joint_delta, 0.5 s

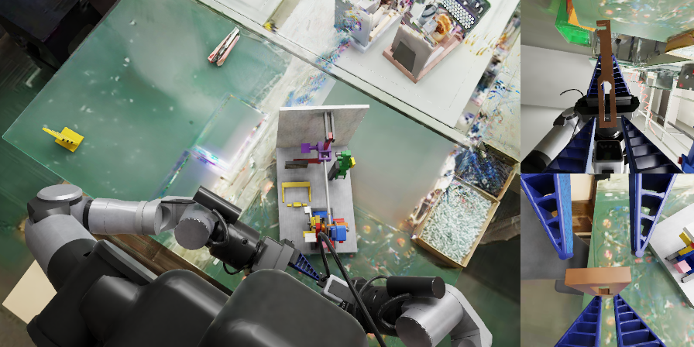R joints -33 -68 42 -132 -88 70 -125, 183 -107 156, -23 52 -82, 97 13 -19, 16. L joints -9 52 -43 -132 91 29 -41, 190 -63 233, 6 -95 -30, 97 12 -19, 35. Camera 118 25 1130, 24 15 -96, 53 -85 0

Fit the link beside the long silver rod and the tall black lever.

R580457463475567381491484 L570583607499673533598501
